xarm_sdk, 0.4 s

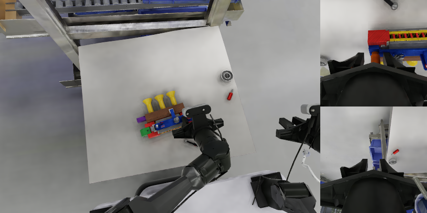R 208 -325 150, 56 -6 -82, 10 99 0, 27. L 288 -53 68, 62 3 -78, -6 100 0, 37. Camera 161 84 750, 27 -6 -96, -19 -98 1
right.set_servo_cartesian([208.0, -325.3, 150.1, -179.9, 34.5, 174.1])
right.set_gripper_position(268)
left.set_servo_cartesian([288.1, -53.0, 67.8, -179.7, 38.6, -176.6])
left.set_gripper_position(366)

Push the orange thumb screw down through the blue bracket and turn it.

right.set_servo_cartesian([208.0, -325.2, 150.1, -179.9, 34.5, 174.2])
right.set_gripper_position(257)
left.set_servo_cartesian([291.7, -51.8, 77.4, -179.5, 39.8, -176.3])
left.set_gripper_position(367)
